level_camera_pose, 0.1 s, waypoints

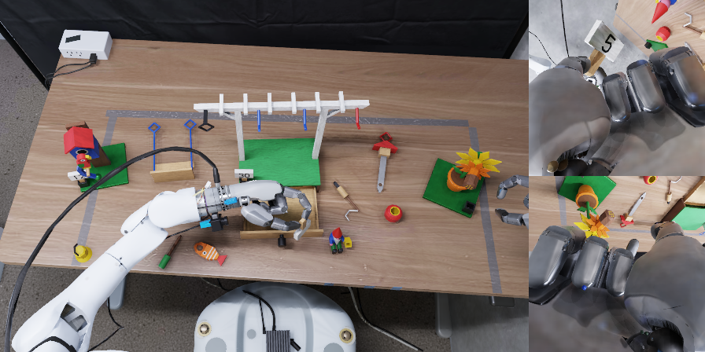R 467 851 349, -51 85 15, -35 -4 -94, 25, tips -46 -148 234, -42 -179 234, -20 -146 137, 1 -146 132, 19 -154 122. L 79 919 337, 75 26 -61, 62 4 78, 10, tips -29 160 228, -30 178 230, -8 146 136, 12 148 131, 31 153 121. Camera 1133, 0 90 43, 100 0 0
R617713337449585515465496406025t500500500i500500500m500500500r500500500l500500500 L520730334575526439562504578010t500500500i500500500m500500500r500500500l500500500

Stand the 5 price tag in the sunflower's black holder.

R617713337449585515465496406027 L518729333578513438561511579000
